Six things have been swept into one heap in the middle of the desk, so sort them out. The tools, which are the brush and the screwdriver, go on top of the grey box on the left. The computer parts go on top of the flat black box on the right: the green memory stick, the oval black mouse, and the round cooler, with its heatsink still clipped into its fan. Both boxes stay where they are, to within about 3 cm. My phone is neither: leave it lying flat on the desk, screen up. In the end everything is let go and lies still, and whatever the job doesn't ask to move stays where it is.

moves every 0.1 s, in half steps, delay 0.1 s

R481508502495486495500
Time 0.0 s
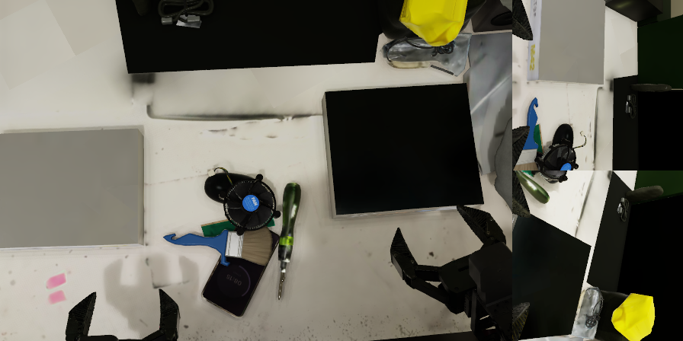C579 R563727283473558577594497535095e605656158 L452731255495561579600502505095e466655126

R462514505488472487500
R452508515491466486500e570536579
R447504518493466486500e566538589
R450510515491464486500
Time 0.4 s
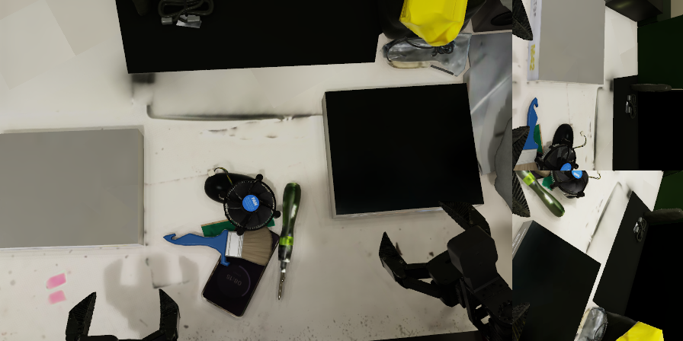C579 R556731282465567566586494551095e612660167 L452731255495561579600502505095e466655126

R448506516491464486500
R451506519491466486500
R449504520493466486500
R449506520491466486500
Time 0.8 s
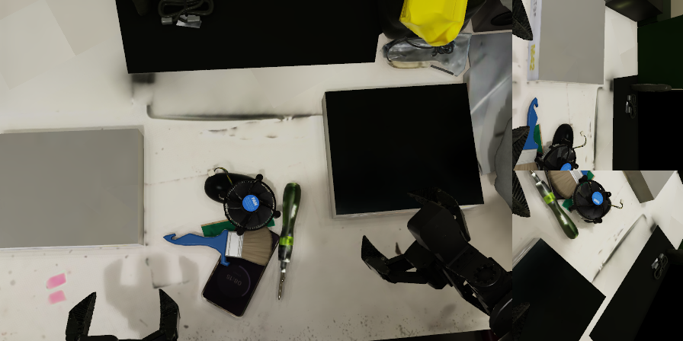C579 R547735283458577549570493571095e620668187 L452731255495561579600502505095e466655126

R451510519491466486500
R451506523493466486500
R453510521491464486500
R453508523493466484500
